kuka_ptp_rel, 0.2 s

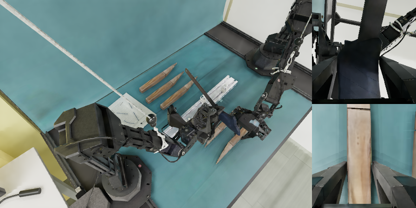R joints 23 25 12 -13 35 32, -165 -9 21, 0 35 -94, 100 1 0, 27. L joints -24 -11 63 -31 -51 -82, -80 89 196, -1 -100 -9, 19 -9 98, 45. Camera -211 496 792, 42 -37 -83, -66 -75 0

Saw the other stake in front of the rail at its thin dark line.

R: GRIP(65.1)
L: GRIP(0.2)
